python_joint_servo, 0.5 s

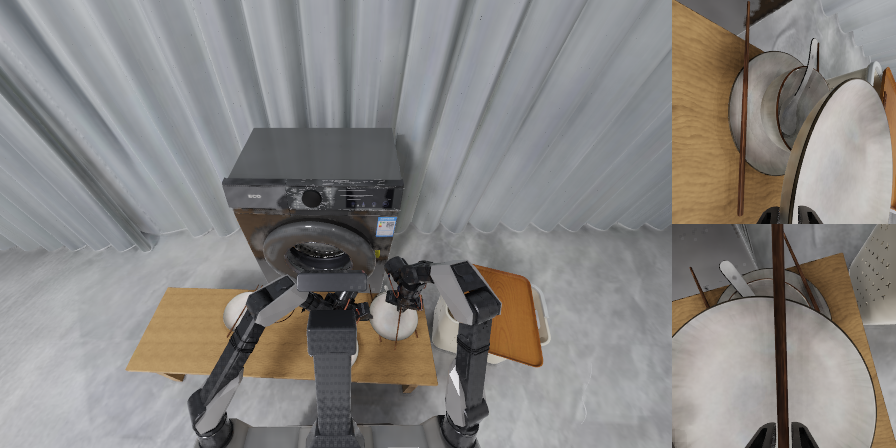R joints 24 97 -65 36 -9 38, 288 -230 495, 0 0 -100, -29 -96 0, 4. L joints -54 128 -77 -15 -7 -54, 280 -122 446, 11 -70 -71, 8 -70 71, 5. Camera -90 -29 1393, 66 2 -75, 0 -100 -3
right.servo_j([0.423, 1.695, -1.134, 0.629, -0.151, 0.668])
right.gripper.move(0.004)
left.servo_j([-0.946, 2.243, -1.338, -0.260, -0.122, -0.942])
left.gripper.move(0.005)

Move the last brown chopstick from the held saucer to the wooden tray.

right.servo_j([0.367, 1.677, -1.125, 0.626, -0.134, 0.614])
right.gripper.move(0.000)
left.servo_j([-0.930, 2.216, -1.282, -0.290, -0.136, -0.934])
left.gripper.move(0.000)
